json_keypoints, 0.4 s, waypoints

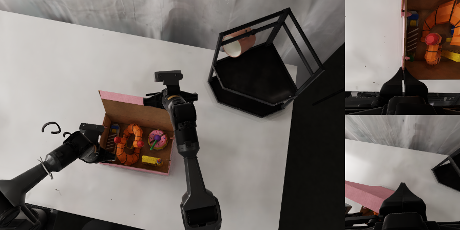R 476 -68 256, 50 31 -81, 35 -92 -14, 0. L 249 136 95, -1 -1 -100, 5 -100 1, 5. Camera 122 -165 1272, 27 6 -96, 21 -98 0
{"right": {"points": [416.1, -105.8, 353.1, 472.1, -58.9, 257.4, 479.2, -77.3, 254.6]}, "left": {"points": [249.8, 136.6, 214.9, 249.7, 123.3, 95.0, 248.5, 148.2, 94.8]}}

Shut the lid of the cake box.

{"right": {"points": [381.1, -108.4, 359.1, 437.7, -60.9, 264.1, 444.9, -79.3, 261.2]}, "left": {"points": [250.2, 136.5, 215.0, 249.7, 125.7, 95.1, 249.0, 145.7, 94.9]}}
